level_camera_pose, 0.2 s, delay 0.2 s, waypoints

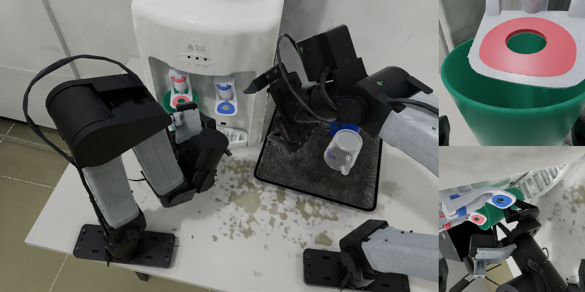R 82 493 425, -53 70 47, 47 71 -53, 97. L -87 627 513, -28 16 95, 96 0 28, 92. Camera 719, 0 82 58, 100 0 0
R521623356447570547547571447097 L478657378472516595596500528092

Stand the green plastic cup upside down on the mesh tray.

L479657382474516595596499527092
